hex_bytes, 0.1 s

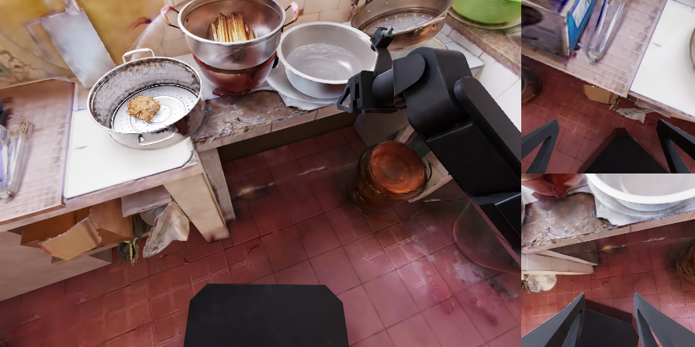R 195 353 378, -30 82 48, 95 21 22, 49. L -472 330 151, -36 85 39, 74 1 67, 99. Base. Camera 520, 0 86 50, 100 0 0

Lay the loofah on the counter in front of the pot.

80080080080080080080980080080080080080002C83A7EC7F8
